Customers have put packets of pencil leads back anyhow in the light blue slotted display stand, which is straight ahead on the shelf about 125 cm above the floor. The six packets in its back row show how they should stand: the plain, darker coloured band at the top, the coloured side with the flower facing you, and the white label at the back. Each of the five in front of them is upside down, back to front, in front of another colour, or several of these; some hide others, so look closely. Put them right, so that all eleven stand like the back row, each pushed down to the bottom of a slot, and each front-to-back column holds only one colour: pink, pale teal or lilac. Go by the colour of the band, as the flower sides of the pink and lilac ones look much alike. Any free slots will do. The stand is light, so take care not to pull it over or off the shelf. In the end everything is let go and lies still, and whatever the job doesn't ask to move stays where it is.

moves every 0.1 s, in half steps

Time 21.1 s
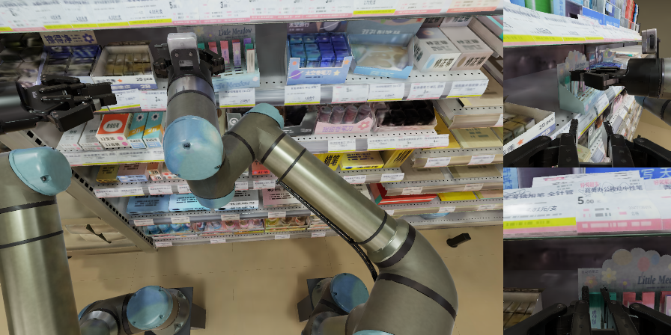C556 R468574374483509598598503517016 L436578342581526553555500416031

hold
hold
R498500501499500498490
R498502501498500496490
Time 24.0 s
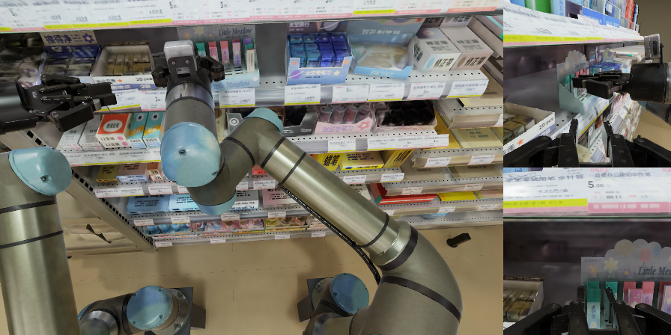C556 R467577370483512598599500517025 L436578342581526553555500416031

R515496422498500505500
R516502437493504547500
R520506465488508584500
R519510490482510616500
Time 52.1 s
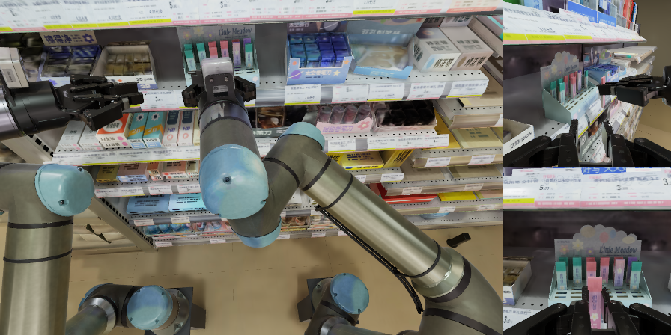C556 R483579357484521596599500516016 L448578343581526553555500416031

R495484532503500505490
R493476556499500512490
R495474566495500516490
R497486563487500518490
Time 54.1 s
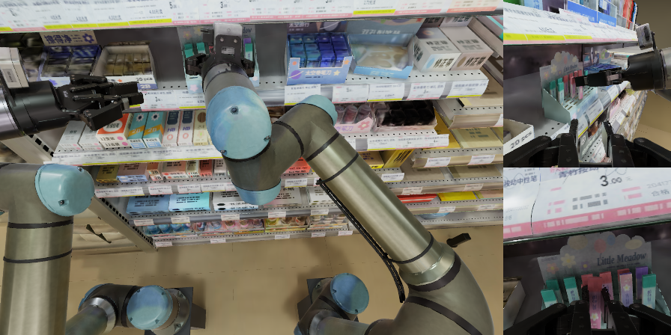C556 R482578373481527594598516515016 L448578343581526553555500416031

R498504496510498488490
R494504492518498483490
R493504490523498483490
R494502489517500489490
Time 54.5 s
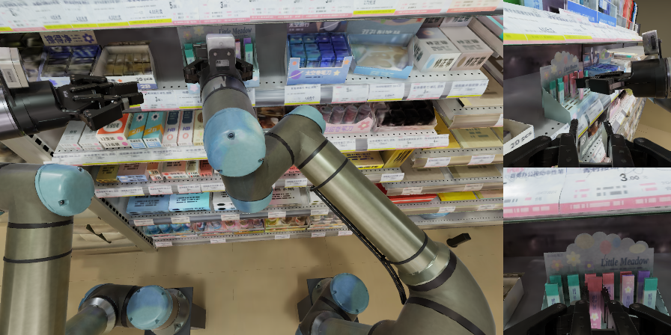C556 R481578372482520596598506517016 L448578343581526553555500416031

R496504497506500494490
hold
hold
hold
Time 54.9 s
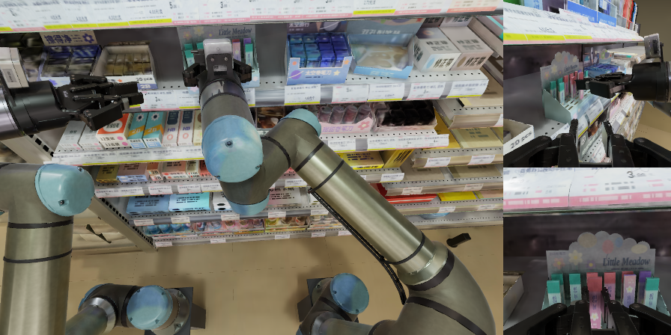C556 R481579371483518597598503517016 L448578343581526553555500416031

R500502500502500499490
R499504498504500498490
R499506498504500495490
R498506496504500495490
R499506498504500495490
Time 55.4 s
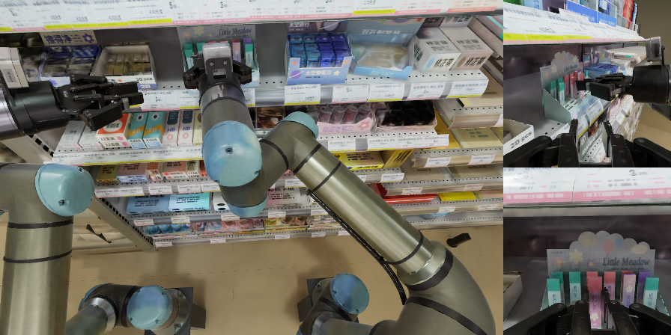C556 R481579371483515597599501517016 L448578343581526553555500416031

R499504498
R497506499
R497506499
R497508499
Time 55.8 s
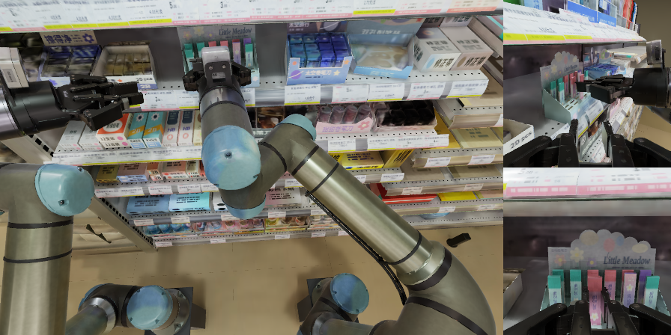C556 R480580371483515598599500517016 L448578343581526553555500416031

R500506500
R500506500
R500506500
R500506500
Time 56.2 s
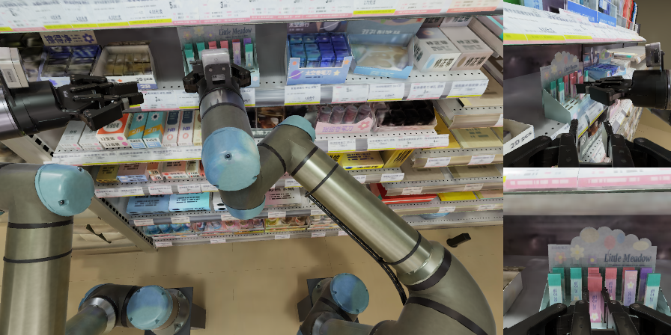C556 R480581371483515597599500517016 L448578343581526553555500416031

R502506499
R501506497
R501504497
hold
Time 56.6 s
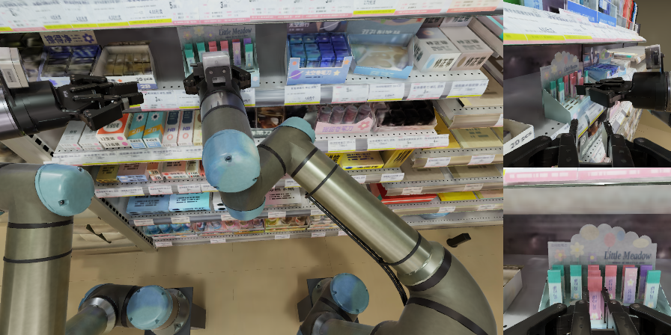C556 R480582371483515597599500517016 L448578343581526553555500416031

hold
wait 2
R500500500500500500514 L483500498
R500500500500500500510 L467500497
R500500500500500500510 L439500496
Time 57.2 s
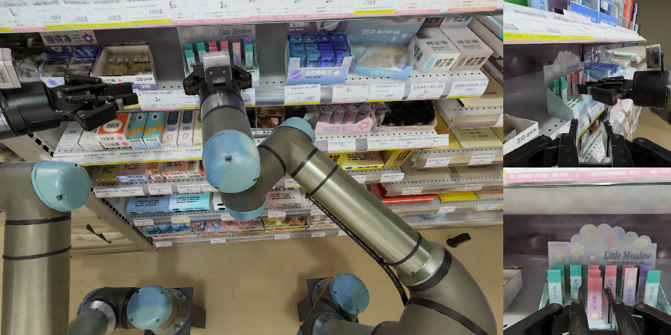C556 R480582371483515597599500517025 L445578343581526553555500416031

L430500496
R504498482 L435500496
R507496462 L453498498
R537494451 L477500499
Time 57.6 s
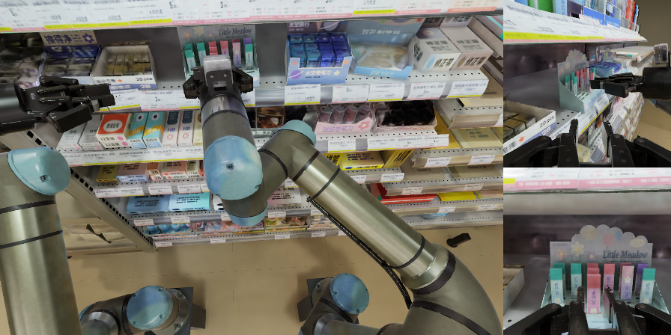C556 R481581367483515597599500517025 L435578342581526553555500416031

R566492454 L491498500
R594490468
R598490480
R579492492
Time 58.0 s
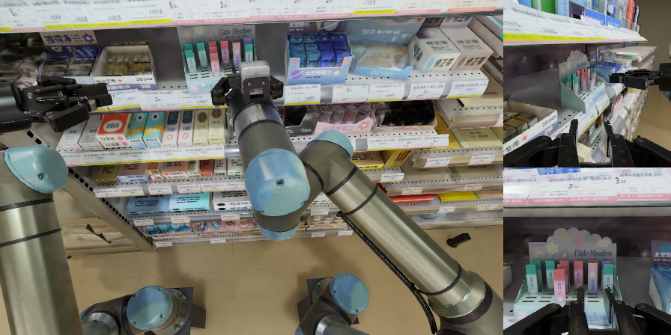C556 R497580361483515597599500517025 L434578342581526553555500416031

R556496495
R524498498
R512500501
hold
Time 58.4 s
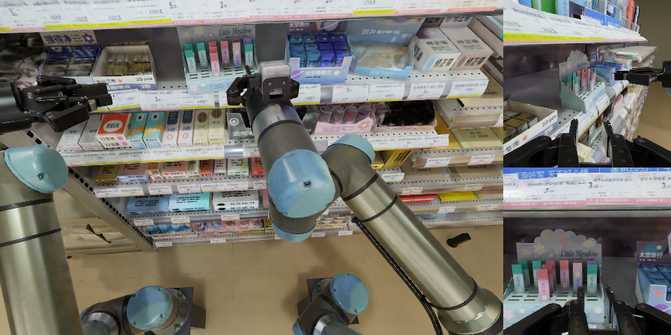C556 R502579360483514597599500517025 L434578342581526553555500416031

hold
R497500520
R494502540
R489500565502502499500
R488500572
